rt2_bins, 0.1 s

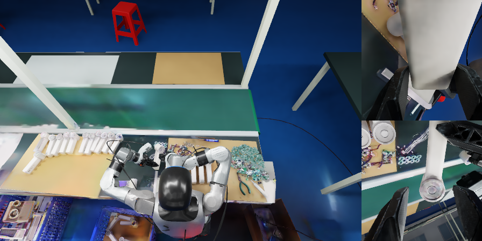R 242 83 201, 46 43 -78, -14 90 41, 46. L 229 141 118, -7 -78 -63, -57 -48 66, 43. Camera -150 -32 1132, 55 4 -84, 3 -100 -2

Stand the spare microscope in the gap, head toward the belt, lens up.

0 128 128 128 128 128 128 111 128 126 129 126 129 129 255
